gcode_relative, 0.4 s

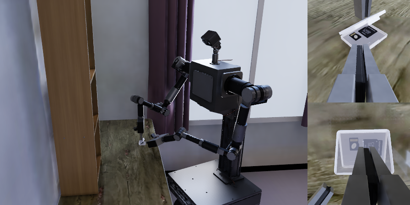R 512 -220 42, -1 1 -100, -43 -90 -1, 0. L 489 -156 34, 35 -82 -45, -92 -39 -1, 0. Base. Head -7 39. Camera 1241 1509 1006, -41 -85 -34, -90 43 0

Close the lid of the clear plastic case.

T1 G91 G1 X-9.9 Y5.0 Z-15.5 A-0.1 B0.0 C0.5 S0.0
T2 G91 G1 X16.1 Y67.9 Z39.9 A0.7 B-1.4 C-0.4 S40.0
